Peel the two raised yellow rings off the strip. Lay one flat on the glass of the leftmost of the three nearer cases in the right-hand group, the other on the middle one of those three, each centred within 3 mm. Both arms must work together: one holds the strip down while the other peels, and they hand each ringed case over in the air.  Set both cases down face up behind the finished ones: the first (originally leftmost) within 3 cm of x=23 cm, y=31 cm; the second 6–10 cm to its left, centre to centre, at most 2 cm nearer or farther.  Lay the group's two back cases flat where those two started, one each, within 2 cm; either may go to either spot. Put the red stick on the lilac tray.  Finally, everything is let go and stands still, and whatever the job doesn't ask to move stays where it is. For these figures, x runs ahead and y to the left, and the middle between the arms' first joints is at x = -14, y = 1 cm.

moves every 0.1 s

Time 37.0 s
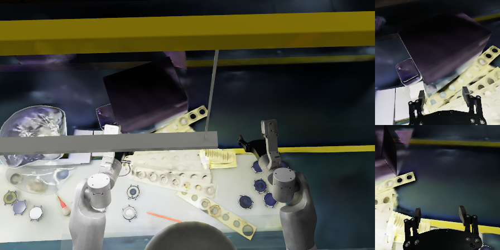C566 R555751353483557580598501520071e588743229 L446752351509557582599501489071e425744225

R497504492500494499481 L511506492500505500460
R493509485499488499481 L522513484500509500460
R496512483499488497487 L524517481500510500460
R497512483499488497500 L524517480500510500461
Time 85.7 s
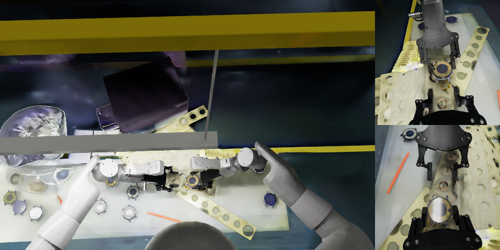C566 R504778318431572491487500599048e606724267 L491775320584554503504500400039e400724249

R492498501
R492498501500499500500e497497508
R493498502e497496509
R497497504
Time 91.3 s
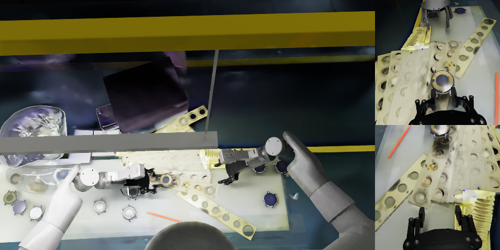C566 R529780326432572486480500598057e614714268 L474779319583554514516500401029e393719240

R531504510500498500500 L475503498499495501500
R534503512500497500500e506487505 L473503499500494501500
R532504512e505486507 L475503499500495501500
R533504512501499499500 L474503497499495501500
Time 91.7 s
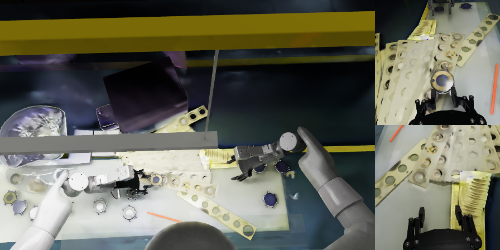C566 R541781329432571484477500597057e616710269 L465779319582554519523500403029e390715236

R534504511500498500500 L472502498500494500500
R531505510500498499500 L474503498500495501500
R529504511e499490510 L474503498499495501500
R531504511500498500500e498489512 L473502499500495500500
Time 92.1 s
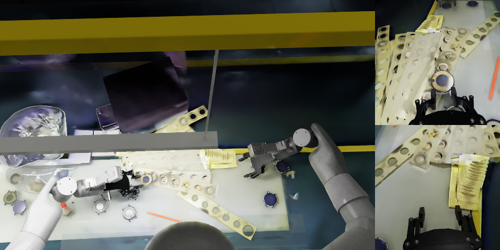C566 R554783332432571482474500597057e615707272 L456780319580554525530500404029e387711233

R533503512 L474503498500495501500
R531503513500498499500 L474503498499495501500
R532504511500497500500 L472502498500495501500
R531503513 L475502498500495501500
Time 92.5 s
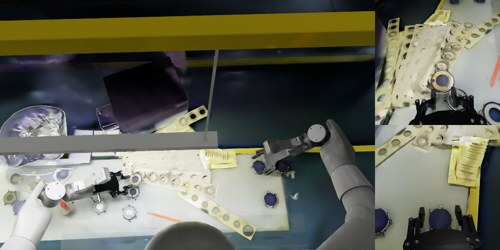C566 R567785336432571480472500596057e614703278 L446780319578554530536500407029e385707230

R518500509 L471503498499494501500
R505499504 L466503498500493500500
Re498492506 L462503498500492501500
Re498491506 L462503496499492501500
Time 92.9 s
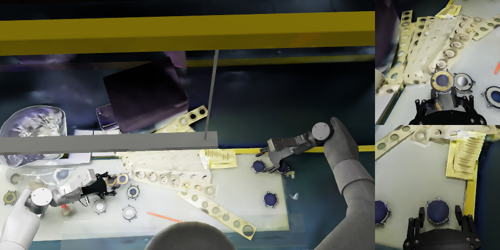C566 R569785337433571480471500596057e613699281 L434781319575554538545500411029e383703228

R503500500 L462503497500493501500
L462504497500493501500
L463503497499493501500
L463502497499493501500
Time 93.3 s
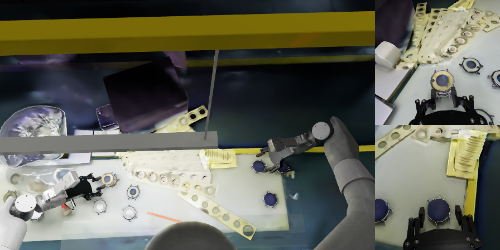C566 R570785337433572480471500596057e613698281 L420782319571554545554500416029e382700226

Re498490507 L463503497500493501500
Re497490507 L465504497500493501500e501502495
R502499501 L477503498500496501500e502503496
L485507498
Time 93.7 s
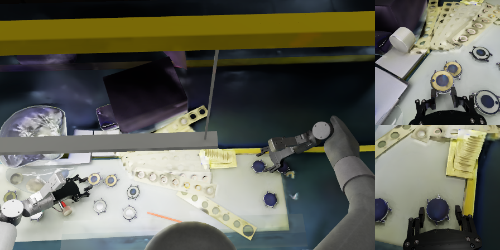C566 R570785338433572480471500596057e613696283 L409784318567555550560500420029e383700225

L486510499
L486510501500498500500
Re497492506 L489508501
Re496492507 L494505500
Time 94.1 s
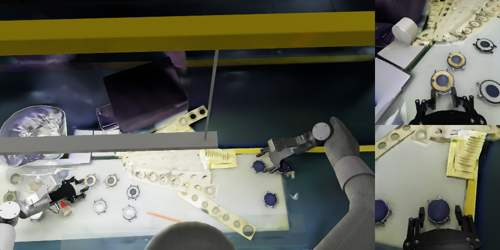C566 R570785337433571480471500596057e612695283 L404787318567555551561500420029e384704226

L496504501
L497505501
L497507500
L498504500
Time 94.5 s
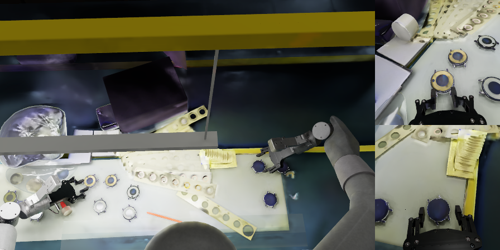C566 R570785337433572480471500596057e612694284 L404790318567555551561500420029e385707227

L498504500
Re496493506 L499506500
Re496493506 L499506501
L499503501
